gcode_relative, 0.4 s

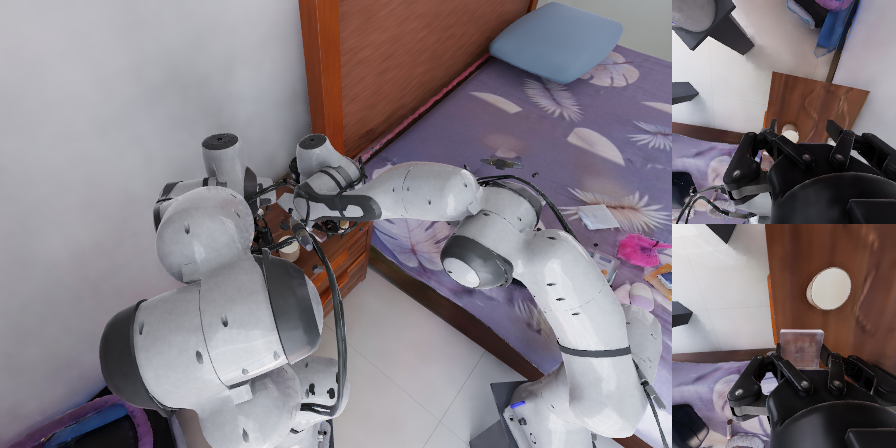R 535 203 82, -1 -4 -100, 77 64 -4, 69. L 400 393 209, 0 0 -100, 57 82 0, 89. Camera -208 215 1053, 62 -5 -79, -7 -100 0

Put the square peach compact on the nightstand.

T1 G91 G1 X0.2 Y0.4 Z-33.9 A-0.1 B0.2 C0.1 S28.5
